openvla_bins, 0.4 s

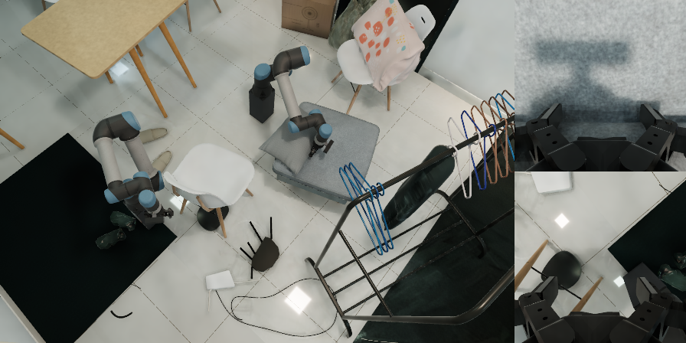R -519 251 2027, 2 44 90, -99 11 -3, 85. L 372 -137 2450, -11 37 92, -54 76 -37, 85. Camera 2529, 0 -45 -90

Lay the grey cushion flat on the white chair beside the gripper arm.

128 128 128 128 128 128 255 127 127 128 128 128 128 255
